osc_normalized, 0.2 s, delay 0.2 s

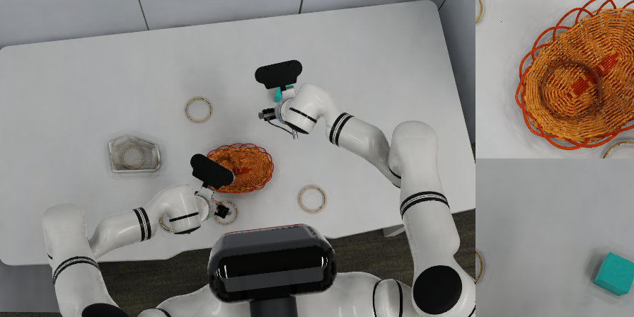R 471 -104 95, 35 3 -94, 11 -99 1, 61. L 279 75 34, 22 -16 -96, -58 -81 0, 16. Camera 17 49 1366, 27 -3 -96, -12 -99 0

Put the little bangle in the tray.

[0.009, -0.009, -0.006, 0.000, 0.000, -0.003, -1.00, -0.002, -0.007, -0.015, 0.000, 0.000, 0.000, 0.45]
